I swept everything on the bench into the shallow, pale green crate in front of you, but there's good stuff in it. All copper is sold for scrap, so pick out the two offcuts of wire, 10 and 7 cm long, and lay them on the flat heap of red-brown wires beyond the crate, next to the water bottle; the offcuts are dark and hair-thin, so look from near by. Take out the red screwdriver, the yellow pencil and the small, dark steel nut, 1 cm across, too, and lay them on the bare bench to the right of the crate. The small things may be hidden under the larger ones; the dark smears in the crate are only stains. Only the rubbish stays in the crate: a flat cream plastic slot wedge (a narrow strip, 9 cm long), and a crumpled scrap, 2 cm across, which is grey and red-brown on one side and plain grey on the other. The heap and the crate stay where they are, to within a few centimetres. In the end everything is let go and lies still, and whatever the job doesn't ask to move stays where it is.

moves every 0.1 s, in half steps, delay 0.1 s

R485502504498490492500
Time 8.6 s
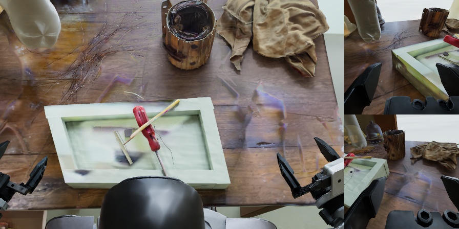C571 R566680291461525588591501540081e552686229 L433679294537525590593498463082e446690230

R471504508498480486500
R447504513497466474492
R434504517495456468492e538472489
R419506521492446458489e555462497
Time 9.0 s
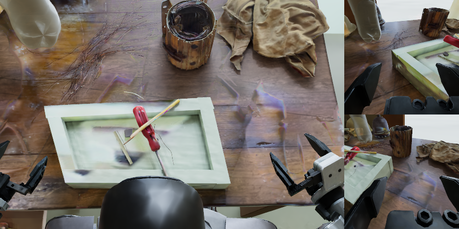C571 R560681293449536578581489557073e557683231 L433679294537525590593498463082e446690230

R407506522492438458493
R399506524494434458490
R403510523492436457493
R408514522491438455489e568440578
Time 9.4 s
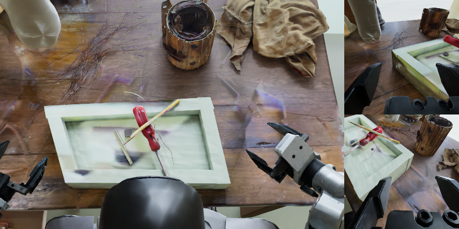C571 R546680298436552557552475582062e566676237 L433679294537525590593498463082e446690230

R410516519489438455493e561430597
R407516516488438458490
R407518518487440460493
R413524514484442457489
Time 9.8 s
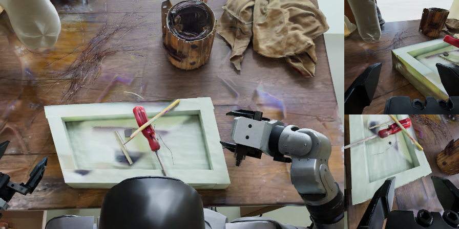C571 R528679305437573526503468595048e573664260 L433679294537525590593498463082e446690230

R419528515481442455492
R423532514480444452489
R426532519482446451493
R431528520486448452491
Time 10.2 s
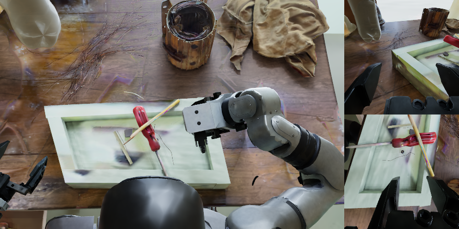C571 R513681309451587501464479591036e565654281 L433679294537525590593498463082e446690230

R438522524489450453494e401442582
R453514524493460462493e414444557
R462508521496468470500
R467504516495474481495
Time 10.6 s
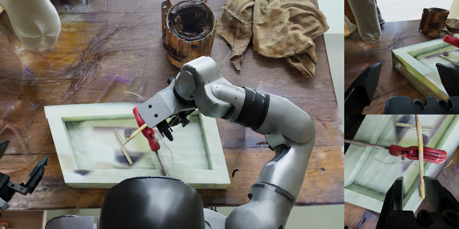C571 R501684313478596484435497576027e548647294 L433679294537525590593498463082e446690230

R468494518499476484500
R480488518504488491500e465472510
R490486515505494496500e485474504
R496486509
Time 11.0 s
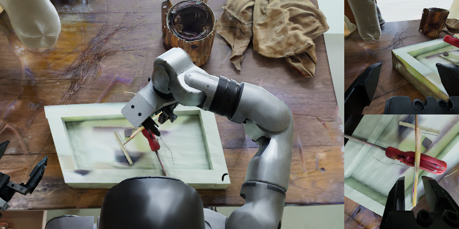C571 R498685314486597482429503571025e542645297 L433679294537525590593498463082e446690230

R494484508
R492482508505500505500
R492480508505502505500
R493484506
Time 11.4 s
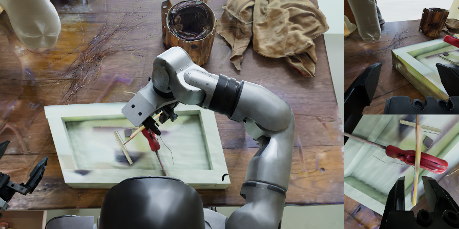C571 R498684315486597482429503570025e542643297 L433679294537525590593498463082e446690230

R495490504
R497494503
hold
hold
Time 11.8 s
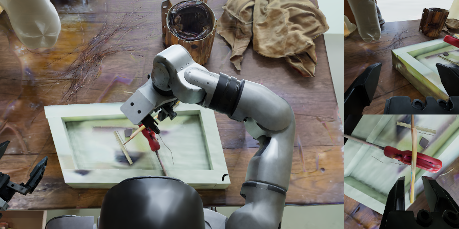C571 R498683315485597483430501571025e542643297 L433679294537525590593498463082e446690230

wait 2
R504512505
R507522510
R507536510
R507542509
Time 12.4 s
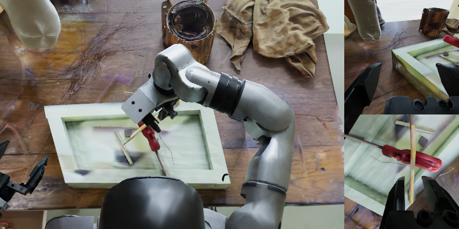C571 R498686316484597483430501571025e542643297 L433679294537525590593498463082e446690230

R504540505e498498501
R503534503e498490501
R503526497
R503520497
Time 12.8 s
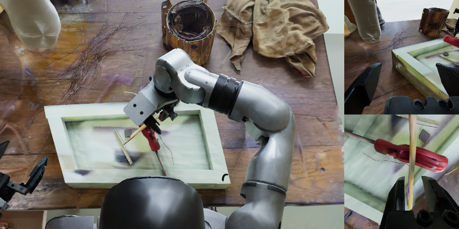C571 R498691317484597484429500571025e542644297 L433679294537525590593498463082e446690230

R504510499498500499476
R501508498498500499476
R501506498498500501488
R501506496498500501493
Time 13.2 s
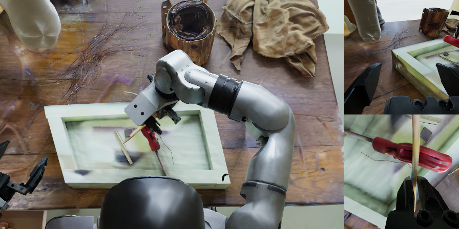C571 R499692318484597484430501571008e542644297 L433679294537525590593498463082e446690230

R501506496498498501493
R501506498499500498493
R501492498
R501478498
R510456497
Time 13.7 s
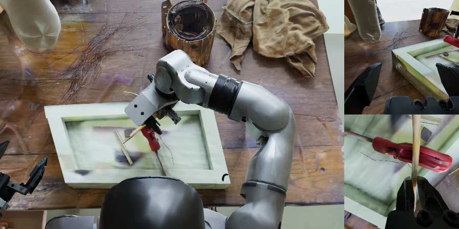C571 R499690317485597483430501571008e543641296 L433679294537525590593498463082e446690230

R517440501e514452492
R521446500e518452491
R520462496
R513484494
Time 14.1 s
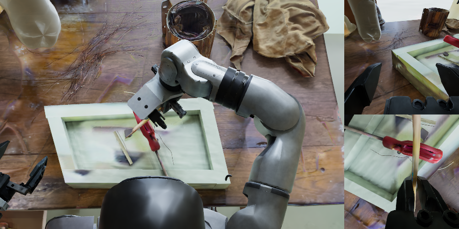C571 R502682317485597484430501571008e544637296 L433679294537525590593498463082e446690230

R506490498
R502494499
R501494502
R501494502
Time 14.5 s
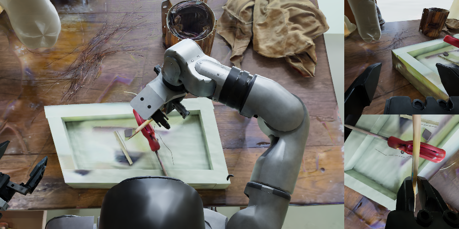C571 R502682317485597483430501571008e545636295 L433679294537525590593498463082e446690230

R501496502
R501496502
hold
hold
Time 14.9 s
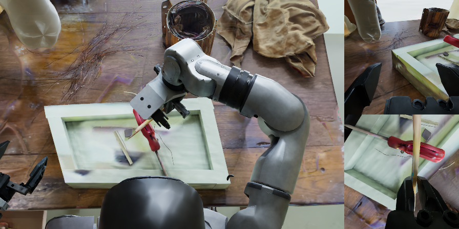C571 R502681317485597483429501571008e546636295 L433679294537525590593498463082e446690230

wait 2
R521502500502492499493
R540504501504484499493
R581508500507466496493
R607512497513452494493
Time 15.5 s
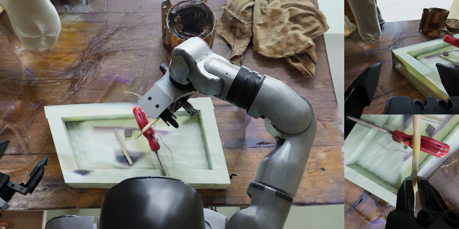C571 R509681318486598484425500566008e551635293 L433679294537525590593498463082e446690230

R632512496516442491493e576494453
R638512494516434491493e567494450
R641516493514432490493
R644516495514432492493
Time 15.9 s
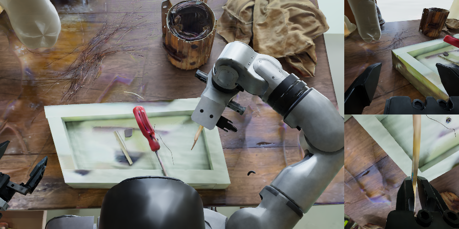C571 R534682318495599490406498533008e563636285 L433679294537525590593498463082e446690230

R634532495514438492493
R622546497512444492493
R591572497509458493493
R570586497507470494493
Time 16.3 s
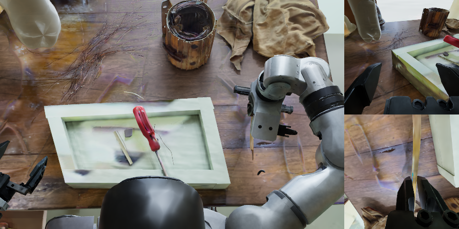C571 R552692317499600495400500504008e568642280 L433679294537525590593498463082e446690230

R548588499505482496493
R537582504507486496493
R527568507505492496493
R521558507505494495493
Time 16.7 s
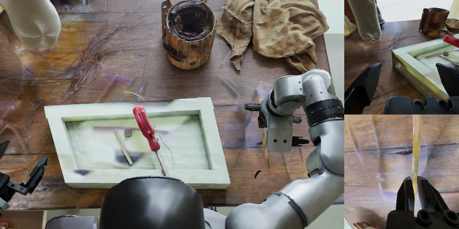C571 R557705316500600497400500497008e568649280 L433679294537525590593498463082e446690230

R514544504e497512503
R510538499e498504501
R507526496499498496515
R507516494497498497515
